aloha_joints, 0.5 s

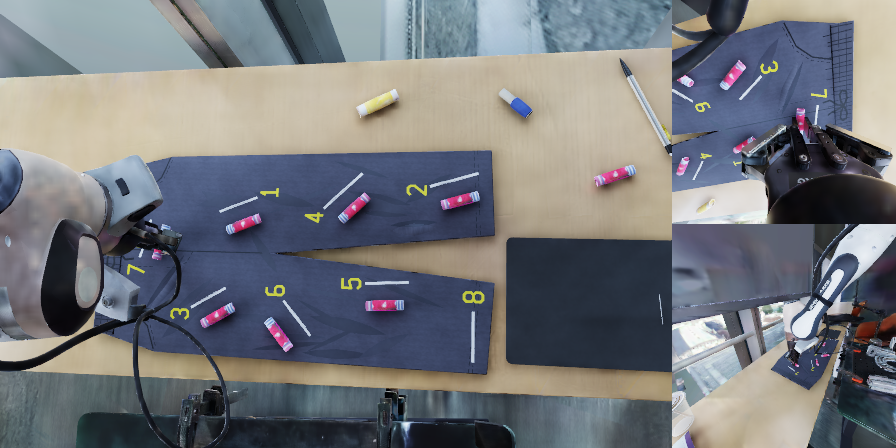R joints 39 39 -18 -112 21 148 19, 568 212 27, 0 0 -100, 21 98 0, 13. Camera 454 -191 850, 17 18 -97, 5 -98 -17
[0.687, 0.681, -0.322, -1.961, 0.365, 2.590, 0.331, 0.15]

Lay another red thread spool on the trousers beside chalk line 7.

[0.682, 0.688, -0.316, -1.956, 0.367, 2.594, 0.330, 0.00]
